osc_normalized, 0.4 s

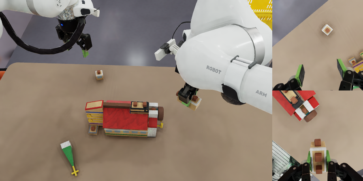R 427 -176 227, 0 1 -100, 81 -59 -1, 32. L 678 231 179, 0 1 -100, -46 -89 0, 76. Camera 12 -32 778, 62 3 -78, 4 -100 0

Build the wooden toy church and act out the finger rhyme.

[0.052, 0.304, -0.020, -0.001, 0.000, 0.316, 1.00, 0.000, 0.000, 0.000, 0.000, 0.000, 0.000, -0.72]
